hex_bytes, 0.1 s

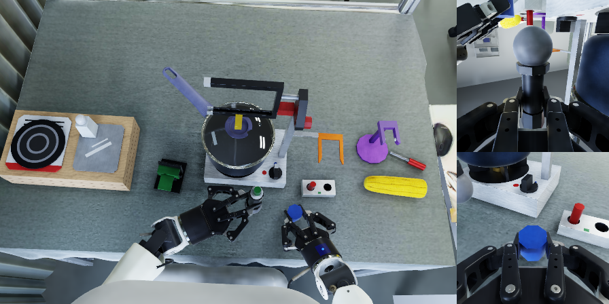R 165 958 201, -31 50 81, 94 0 35, 37. L 57 842 207, 91 -7 40, -40 0 92, 26. Camera 988, 0 93 36, 100 0 0

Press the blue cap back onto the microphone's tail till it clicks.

8F27C478F8507EE7E5FFF800800800800800800FFF
